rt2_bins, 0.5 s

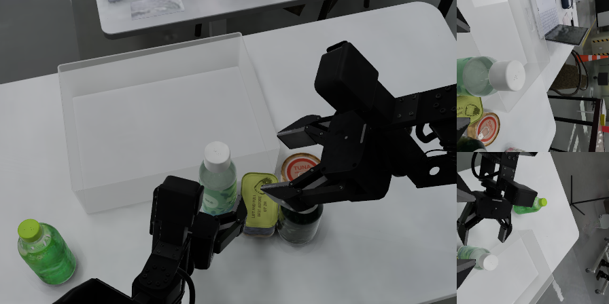R 448 -97 320, 39 66 -65, 86 -51 0, 65. L 525 -24 141, 78 -46 -43, -51 -86 0, 89. Camera 157 35 867, 50 -12 -85, -24 -97 0

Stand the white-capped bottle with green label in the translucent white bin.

0 139 148 109 128 128 128 103 159 110 112 128 128 128 92
